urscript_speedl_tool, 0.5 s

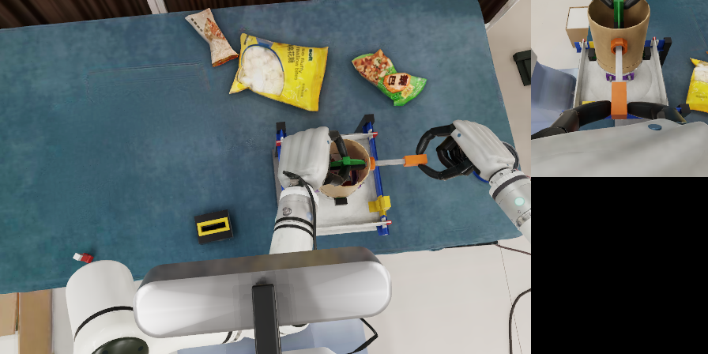R 272 776 211, -76 65 -6, -7 1 100, 15, tips 2 102 114, -13 118 145, -18 69 92, -34 75 80, -50 77 69. L 138 751 200, 77 63 7, -9 0 100, 12, tips -3 101 113, 16 115 143, 21 69 88, 37 74 78, 53 78 69. Camera 1119, 0 97 23, 100 0 0

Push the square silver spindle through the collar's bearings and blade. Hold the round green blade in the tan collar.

speedl(in_tool([0.016, 0.000, 0.019, 0.00, 0.00, 0.00]), a=5) # right
rq_move(255) # right
set_thumb([0.000, 0.000, 0.000]) # right
set_index([0.000, 0.000, 0.000]) # right
set_middle([0.000, 0.000, 0.000]) # right
set_ring([0.000, 0.000, 0.000]) # right
set_little([0.000, 0.000, 0.000]) # right
speedl(in_tool([0.000, 0.000, 0.000, 0.00, 0.00, 0.00]), a=5) # left
rq_move(255) # left
set_thumb([0.000, 0.000, 0.000]) # left
set_index([0.000, 0.000, 0.000]) # left
set_middle([0.000, 0.000, 0.000]) # left
set_ring([0.000, 0.000, 0.000]) # left
set_little([0.000, 0.000, 0.000]) # left
